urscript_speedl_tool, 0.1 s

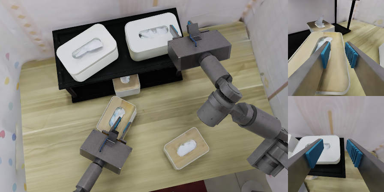R 111 735 428, -27 50 82, 96 6 28, 48. L -72 958 183, 40 42 81, 90 -1 -44, 31. Camera 1063, 0 96 28, 100 0 0

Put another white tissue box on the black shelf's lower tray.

speedl(in_tool([0.000, 0.000, 0.000, 0.00, 0.00, 0.00]), a=5) # right
rq_move(93) # right
speedl(in_tool([-0.001, -0.216, -0.013, 0.67, -0.03, -0.28]), a=5) # left
rq_move(255) # left
